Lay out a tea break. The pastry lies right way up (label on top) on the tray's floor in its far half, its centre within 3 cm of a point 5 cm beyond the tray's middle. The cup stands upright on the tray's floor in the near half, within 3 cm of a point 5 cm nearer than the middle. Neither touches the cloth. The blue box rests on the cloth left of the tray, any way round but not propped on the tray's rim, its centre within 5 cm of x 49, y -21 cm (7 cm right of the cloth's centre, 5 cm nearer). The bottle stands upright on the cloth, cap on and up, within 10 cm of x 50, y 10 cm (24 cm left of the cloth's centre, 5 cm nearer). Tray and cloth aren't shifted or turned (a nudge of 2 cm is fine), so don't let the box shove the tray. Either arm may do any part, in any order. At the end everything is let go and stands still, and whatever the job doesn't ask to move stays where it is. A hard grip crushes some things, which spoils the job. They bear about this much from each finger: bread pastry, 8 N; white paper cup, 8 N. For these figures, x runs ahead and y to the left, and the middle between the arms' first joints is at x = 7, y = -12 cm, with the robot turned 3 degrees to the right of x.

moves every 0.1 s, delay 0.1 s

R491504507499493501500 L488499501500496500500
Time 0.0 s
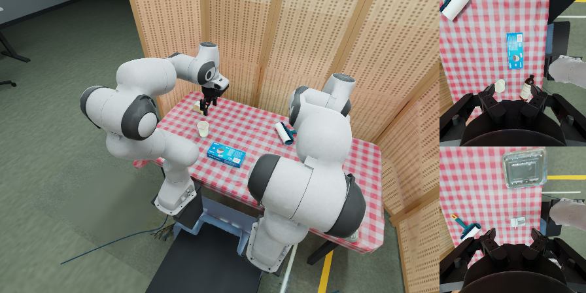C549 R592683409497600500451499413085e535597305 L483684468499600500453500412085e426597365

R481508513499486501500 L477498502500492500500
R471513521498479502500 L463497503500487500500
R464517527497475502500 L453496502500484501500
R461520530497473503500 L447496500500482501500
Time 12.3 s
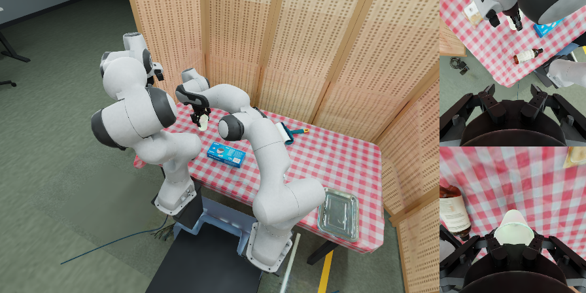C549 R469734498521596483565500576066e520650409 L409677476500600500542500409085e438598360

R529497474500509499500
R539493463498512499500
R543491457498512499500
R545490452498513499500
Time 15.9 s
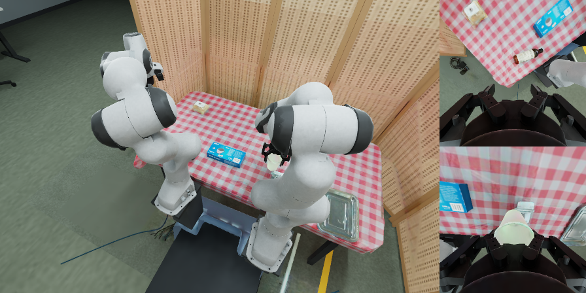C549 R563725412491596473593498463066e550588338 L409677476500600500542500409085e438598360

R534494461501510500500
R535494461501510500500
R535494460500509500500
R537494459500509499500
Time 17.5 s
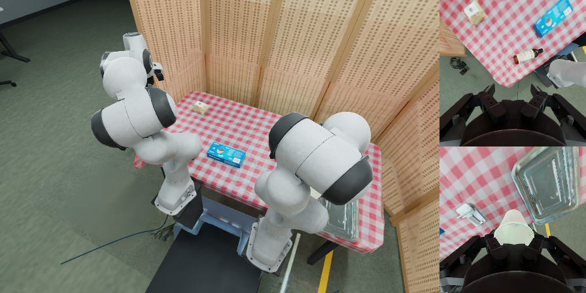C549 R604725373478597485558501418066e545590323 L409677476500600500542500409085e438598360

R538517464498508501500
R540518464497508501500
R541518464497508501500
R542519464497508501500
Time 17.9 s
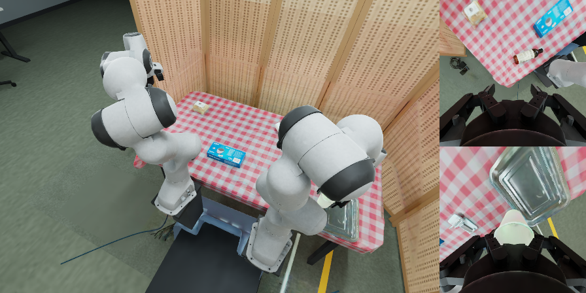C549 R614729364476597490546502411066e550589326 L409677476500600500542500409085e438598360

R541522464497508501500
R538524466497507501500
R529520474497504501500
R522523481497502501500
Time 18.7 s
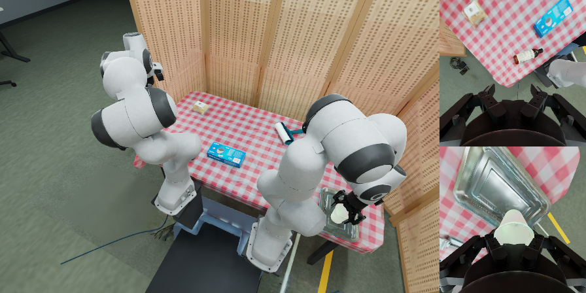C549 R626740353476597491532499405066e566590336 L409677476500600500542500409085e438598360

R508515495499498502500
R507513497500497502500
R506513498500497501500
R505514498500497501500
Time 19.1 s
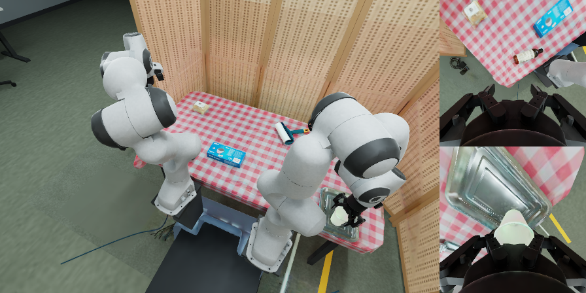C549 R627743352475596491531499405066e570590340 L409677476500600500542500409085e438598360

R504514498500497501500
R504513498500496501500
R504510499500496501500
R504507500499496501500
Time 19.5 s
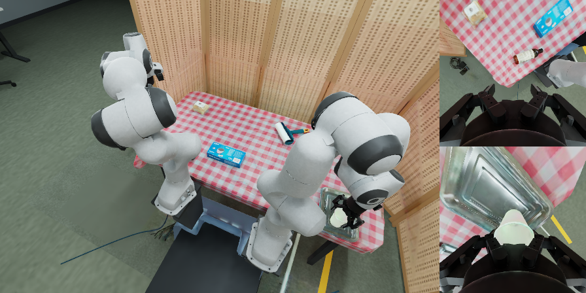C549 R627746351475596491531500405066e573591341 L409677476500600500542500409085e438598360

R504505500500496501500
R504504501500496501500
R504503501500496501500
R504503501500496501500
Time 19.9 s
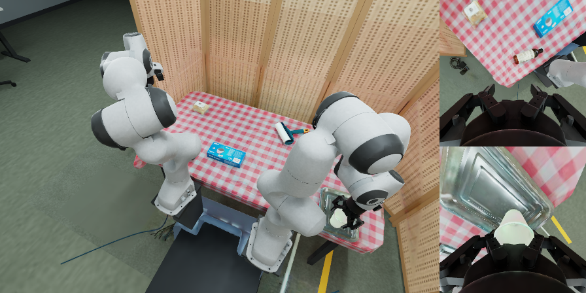C549 R627746351475596491532500405066e574592342 L409677476500600500542500409085e438598360

R503503501500497501500
R502503501
R501502502
hold
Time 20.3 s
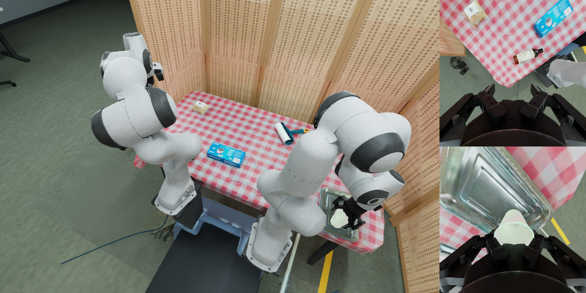C549 R628747351474596490534500406066e575592343 L409677476500600500542500409085e438598360

hold
hold
hold
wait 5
R498499500500500500518 L507509498498506502500
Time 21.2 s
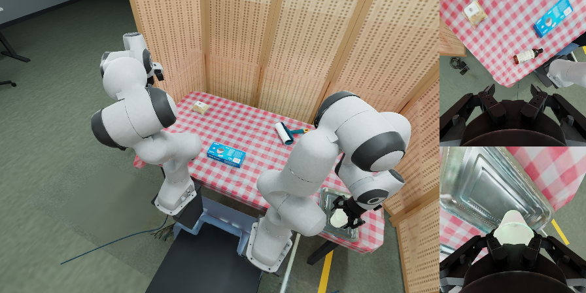C549 R629747351474596490534500406066e576592344 L409677476500600500542500409085e438598360

R498499500500500500518 L513518496496511503500
R498499500500500500515 L520528494493518504500
R498499499500500500506 L522535492492522506500
L521537492491524508500
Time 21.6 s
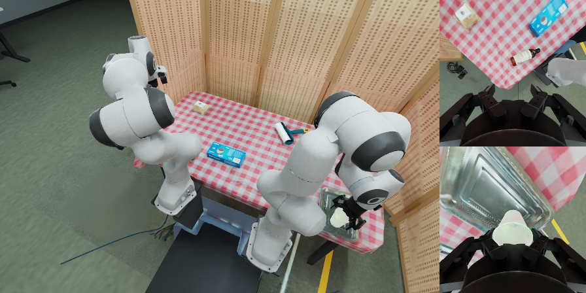C549 R629747351474596490534500406085e576592344 L415683474499600496531496405085e437598361

L520538492491525509500
R501488500 L519538493490526509500
R504477501 L518538493490526509500
R508465502 L517538494490526509500
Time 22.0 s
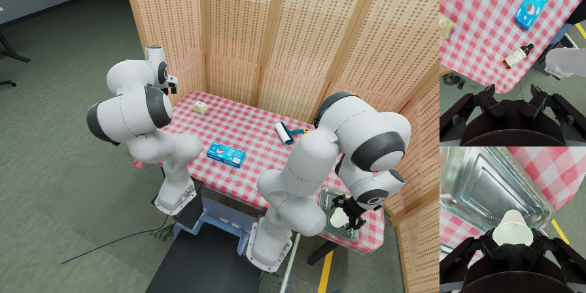C549 R628746352473596491534500406085e574592343 L423693471492599489509490401085e435596364

R513456502 L517538494490526508500
R517452498 L517538494490526508500
R519451492 L517538494490526508500
R521455483 L518538495490526509500
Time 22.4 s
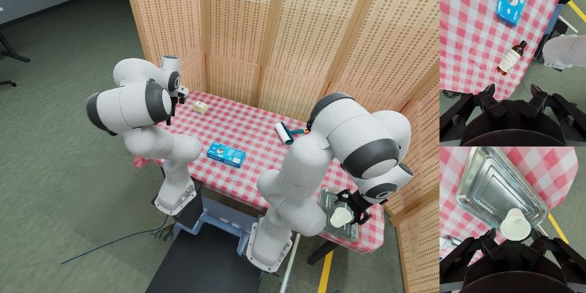C549 R631734354473596491535501406085e567590337 L431704468484597483487481403085e434594370

R523459475 L518538495490526509500
R524462470 L518539496490526508500
R525464467 L518539496490526508500
R525465467 L518539496490526508500
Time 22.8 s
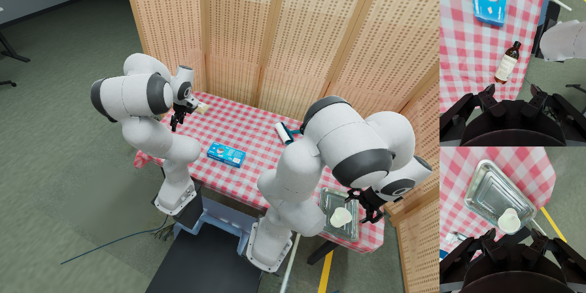C549 R637723349474596492533501406085e561589332 L438715466475595481466473410085e435591379

R525466466 L519539496490526508500
R525466466 L520539496490527508500
R525466466 L520540497489527508500
R525466466 L518538497489525507500
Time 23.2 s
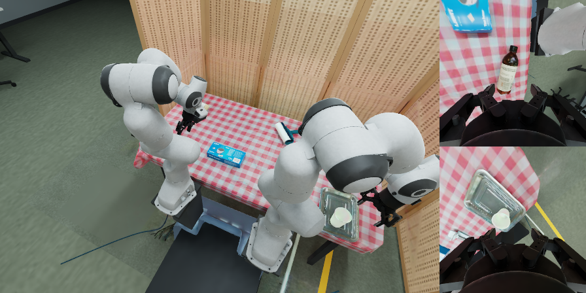C549 R643714342474596492533502406085e559589330 L445725463465592481448464423085e439589390

R525466467 L517535498490523507500
R519475473 L510526501492517505500
R517477475497499500500 L505516504495511504500
R515480476497499500500 L500507508497507503500
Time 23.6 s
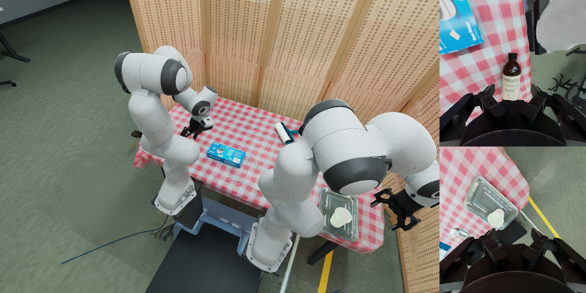C549 R649706336475596493533502406085e559589329 L450734460458589481438456435085e443588400

R515481476497499501500 L498502509498505502500
R513484477497499501500 L498500509498505502500
R512486479497499501500 L498500508498504502500
R511489480497499501500 L498501507499503502500
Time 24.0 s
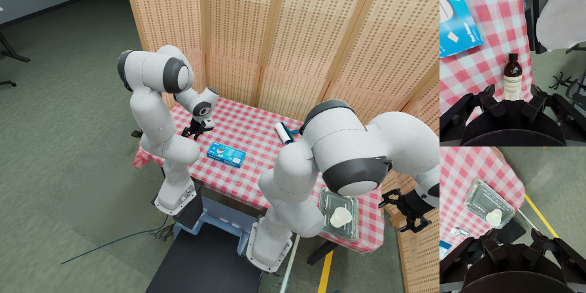C549 R652701333475597493533502406085e559589329 L450734462457588481437456437085e444589403

R510491481497498501500 L497501504499502502500
R510492482497499501500 L497501502
R510492482497499501500 L497500500
R510492482496499501500 L497499499
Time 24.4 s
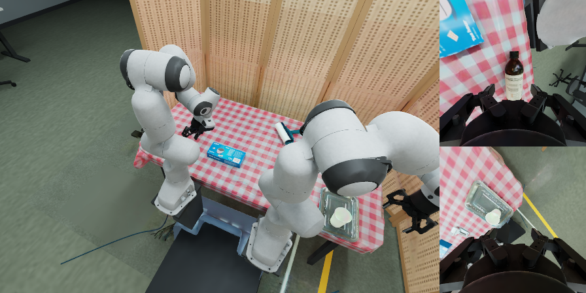C549 R653698331475597493533502406085e559589328 L450735463455588482436454438085e445589405

R510494483496499501500 L498499499
R508496484496499501500 L498498499
R507498485496499501500
R505499486497499502500
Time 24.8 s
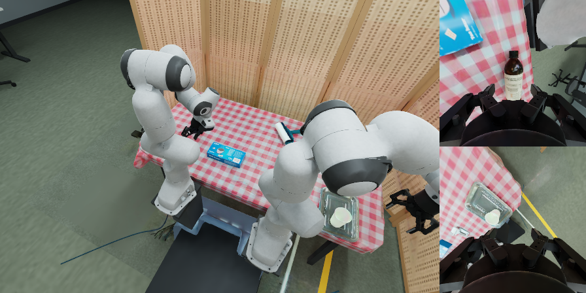C549 R654697330476597493533502406085e559589329 L449735463455587481436454438085e445589405

R505499486497499502500
R505499486497499502500
R505500488497499501500
R504500492
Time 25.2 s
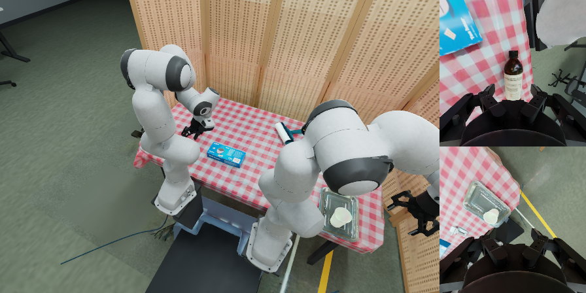C549 R655697327474596491534500406085e560589329 L449735463455587481436454438085e445589405

R502500497
hold
hold
hold
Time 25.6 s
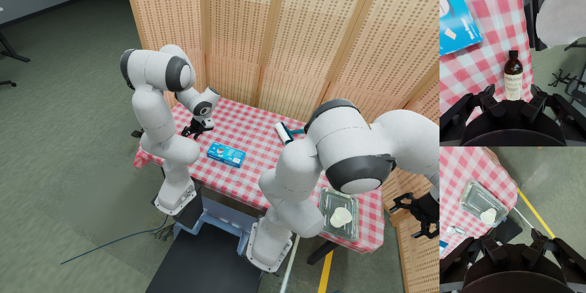C549 R656697326474596490534499406085e562589330 L449734463455587481436454438085e445589405

hold
hold
hold
hold
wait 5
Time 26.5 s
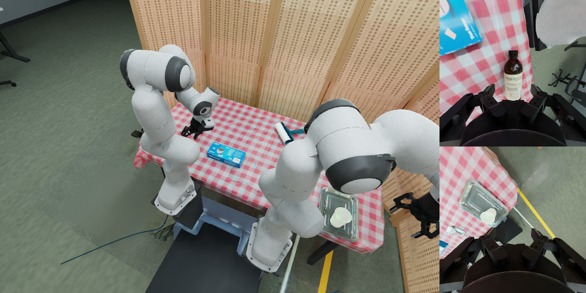C549 R656697326474596490534499406085e562589330 L449734463455587481436454438085e445589404

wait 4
R499502500
R499502500
R499502500 L497509498
L492517496
L487528494
L483536493
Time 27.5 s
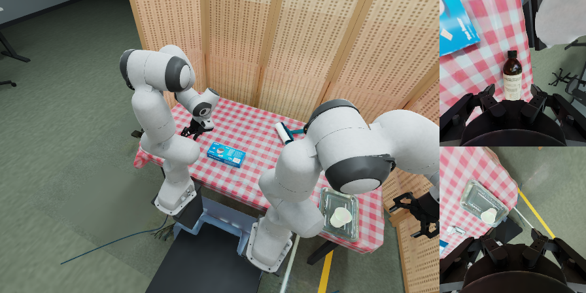C549 R655697327474596490534500406085e561589330 L447736461455587482435454439085e445589406

L481541492499497500500
L481543492499496500500
L484539494499496500500
L487534496499496500500
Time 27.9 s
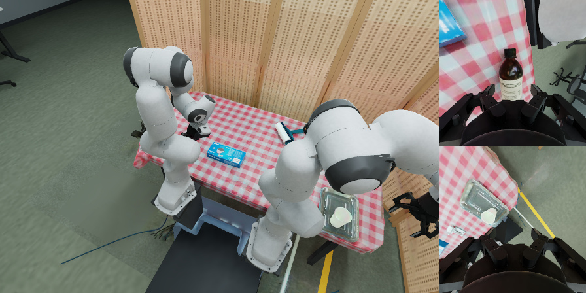C549 R655697327474596490534500406085e561589330 L442745459455587482435454439085e447590412

L491524499500496500500
L495517501500497500500
L497511504501497500500
L498508505
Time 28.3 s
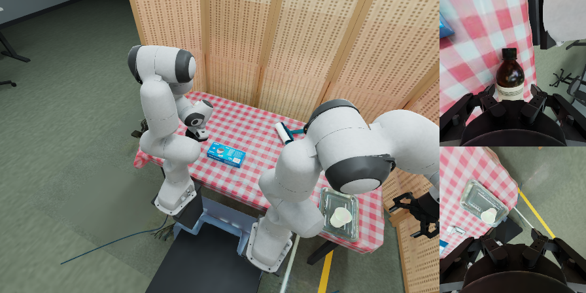C549 R655697327474596490534500406085e561589330 L440750457455587481436453439085e448591418

L498507505501497500460
L498507505501497500460
L498506504500498500460
L499505504500498500460
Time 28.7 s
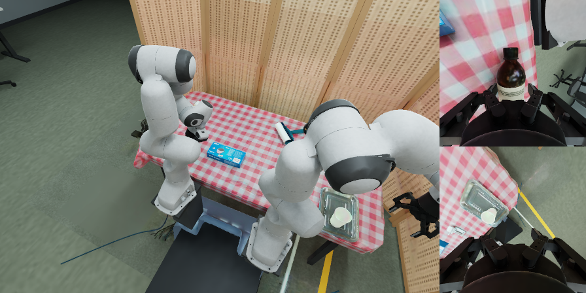C549 R655697327474596490534500406085e561589330 L440750458455588481436454438062e448591419

L499504503499499500460
L499503502499499500460
L499503502499499500460
L499503502499499500460
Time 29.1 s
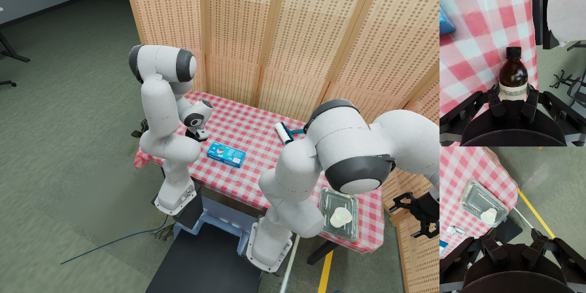C549 R656697327474596490534500406085e561589330 L440751458455588481437454438060e448591420

L499503502
L499503502
L499503502
L499503502
L499495502
L499487502
L499475502
L499464502
L499454501
L500447500
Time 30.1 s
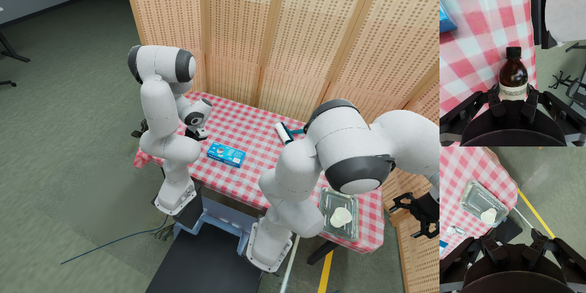C549 R656697327474596490534500406085e561589330 L439747459455587479438453437060e447591416

L502455498
L504466495
L506478491
L506486488
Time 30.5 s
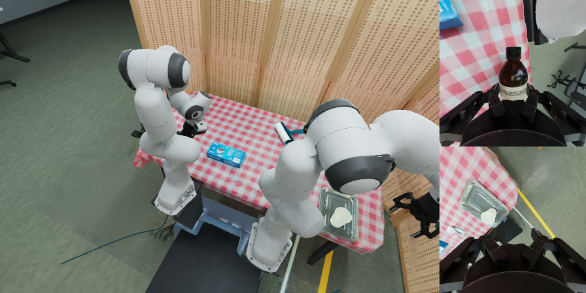C549 R656697327474596490534500406085e561589330 L438739461455587481438454436060e444589407

L507489488
L506490492
L505490498
L503492502
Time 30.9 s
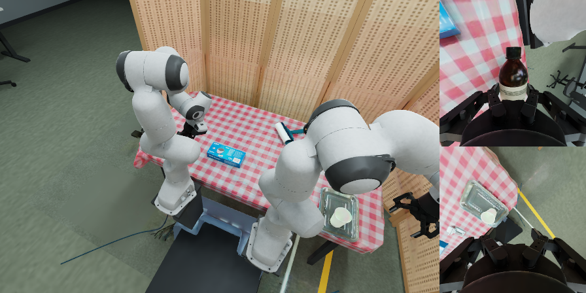C549 R656697327474596490534500406085e561589330 L440737458455587479437453438060e443589403

L501495503
L500498502
hold
L499502500
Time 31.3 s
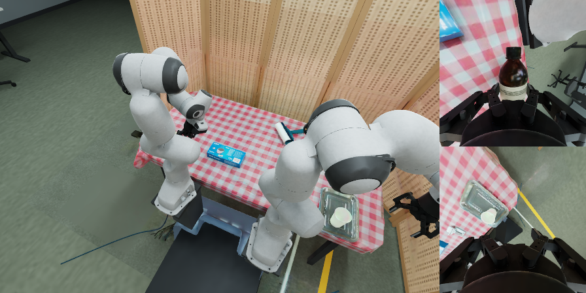C549 R656697327474596490534500406085e561589330 L440735458456588481437454438060e442588400

L499502500
L499502501
L499502501
L499502501
L499502501
L499502501
L499502501
L508499505496499495490
L516496509492499490490
L524492515487499485490
L528489520485499482490
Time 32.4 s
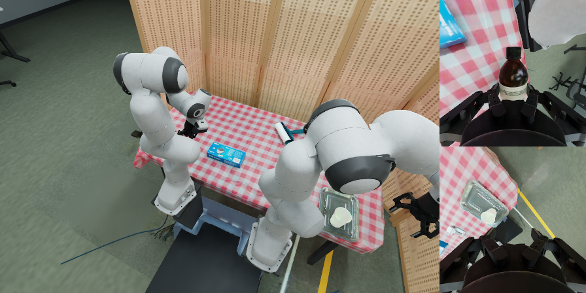C549 R656697327474596490534500406085e561589330 L444735458463589474434455439060e442588402

L532488522483499481490
L533488523482499481490
L534489522481499481490
L534490523481499481490
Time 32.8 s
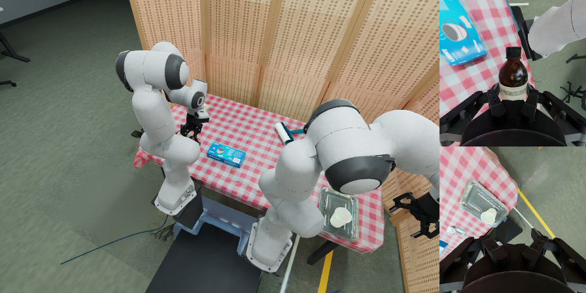C549 R656697327474596490534500406085e561589330 L453731462483590459427460445060e444589408

L533491523481499481490
L533491523481499481490
L532491524481499481490
L532491524481499480490
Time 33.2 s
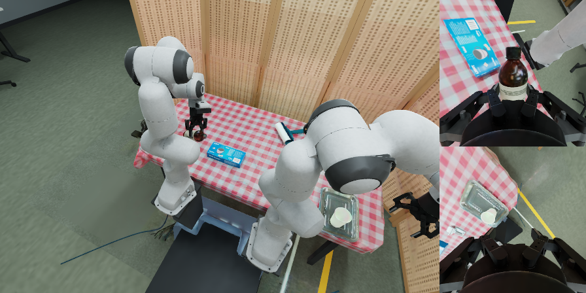C549 R656697327474596490534500406085e561589330 L464727467501582443420467450060e447591419

L532492524481499480490
L531492524481499480490
L529492525481498480490
L529492525481498480490
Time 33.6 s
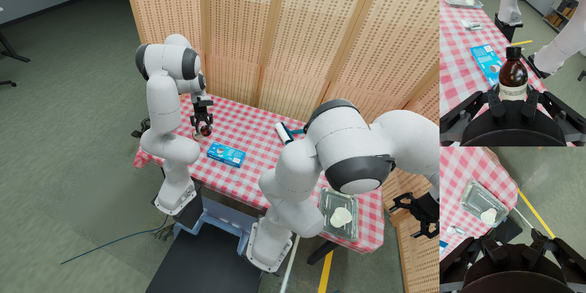C549 R656697327474596490534500406085e561589330 L474723471518569430415476454060e451596431

L529492525481498480490
L529492525480498480490
L530492524480498479490
L531493524480498479490
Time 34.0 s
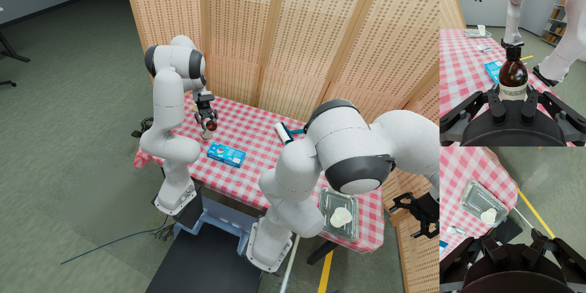C549 R656697327474596490534500406085e561589330 L484720476532551420412486455060e454604445

L531497524480498479490
L531501524480499479490
L521503519485499485490
L514511516488500489490
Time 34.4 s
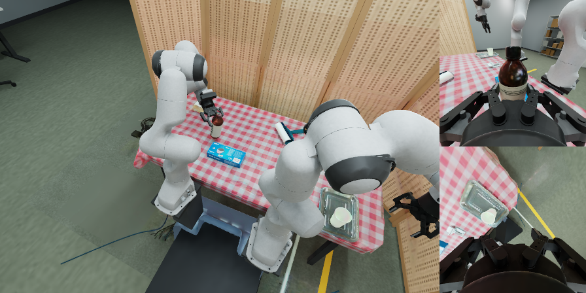C549 R656697327474596490534500406085e561589330 L493719482542529414411496455060e455615457

L509515512491500492490
L507515510493500494490
L506514508493499495490
L503509506494499496490
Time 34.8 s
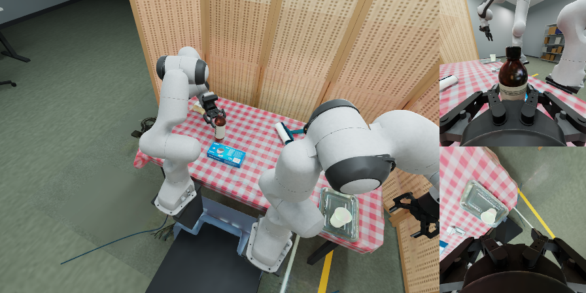C549 R656697327474596490534500406085e561589330 L496724484543522413410499455060e455623464

L501507505495500497490
L500505504496500498490
L499505503497500499490
L499505502497500499490
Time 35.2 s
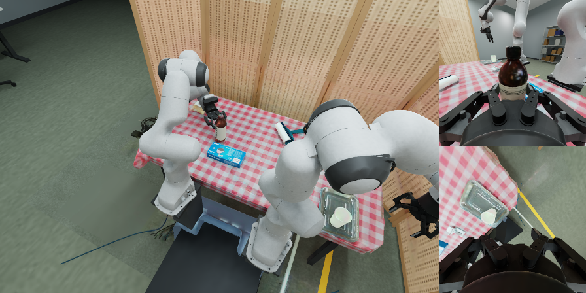C549 R656697327474596490534500406085e561589330 L496727485544520412410500455060e455627466

L499506502497500499490
L499505501
L499504501
L499501501
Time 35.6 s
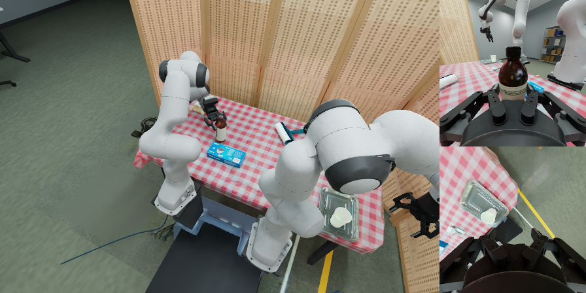C549 R656697327474596490534500406085e561589330 L496729485544519412410500456060e456629467

L499500502
L499500501
L499500501
hold
hold
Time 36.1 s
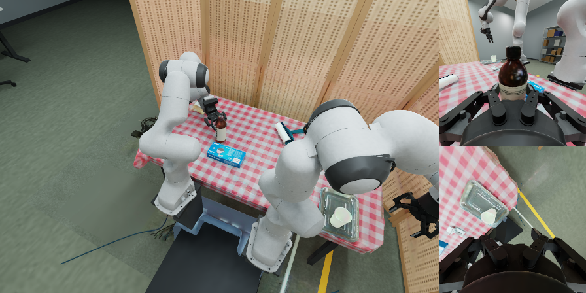C549 R656697327474596490534500406085e561589330 L496729485544518412410501455060e455629468

hold
hold
hold
hold
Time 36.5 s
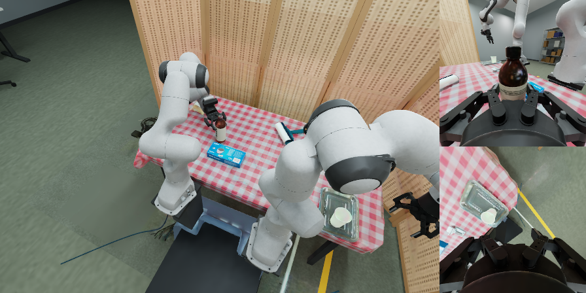C549 R656697327474596490534500406085e561589330 L496729485544517412410501455060e455630468

hold
L500499500500500501525
L499499500500500501525
L499499500500500500525
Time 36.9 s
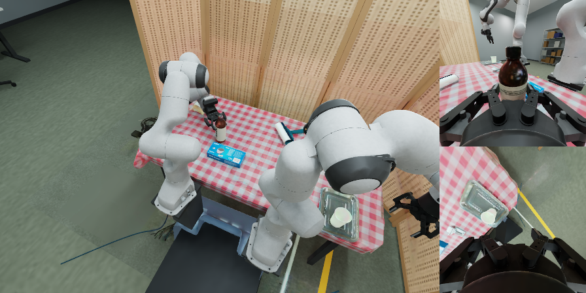C549 R656697327474596490534500406085e561589330 L496729485544516412410499456067e455630468

L499502501501499501518
L499504501502499501509
L500504500
L500504500
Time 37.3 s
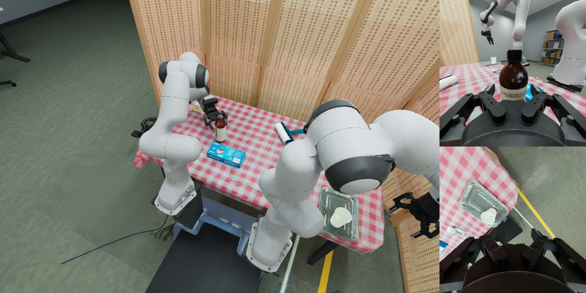C549 R656697327474596490534500406085e561589330 L496728485544516411410499456085e455630468

L500504500
L500503499
L500502499
L500501498
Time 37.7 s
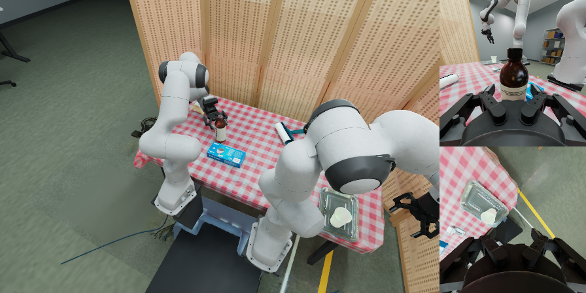C549 R656697327474596490534500406085e561589330 L496729486544517412411499455085e455630468

L500500497
L500499497
L500499497
L500499498
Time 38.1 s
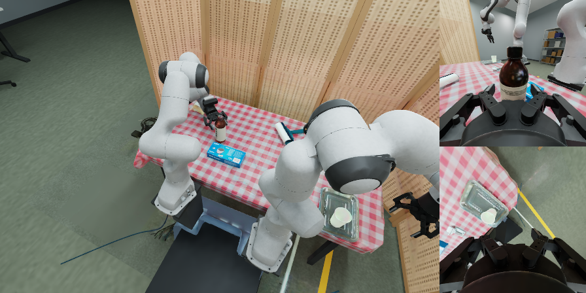C549 R656697327474596490534500406085e561589330 L496729485544517412411499455085e455630468

hold
hold
hold
L496495510
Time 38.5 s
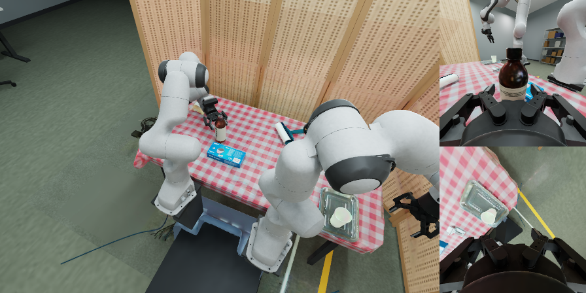C549 R656697327474596490534500406085e561589330 L496729485544518412411499455085e454629468

L491491520
L485485531
L480480539
L475476541499502500500
L473476540500503500500
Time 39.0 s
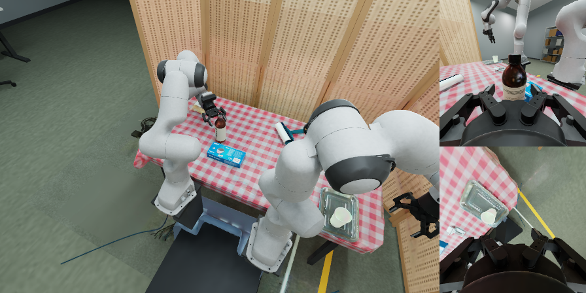C549 R656697327474596490534500406085e561589330 L493723493546520413412501453085e452629468

L470476526505507501500
L467475512510510501500
L467472497514513501500
L467466488517514501500
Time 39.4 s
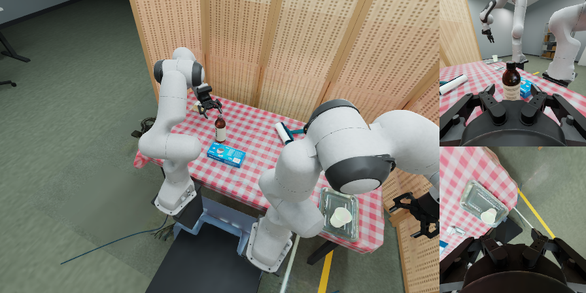C549 R656697327474596490534499406085e561589330 L485716499542527413409505458085e450625466

L468464479520514501500
L470466472522514501500
L476471464524514501500
L481475458525514501500
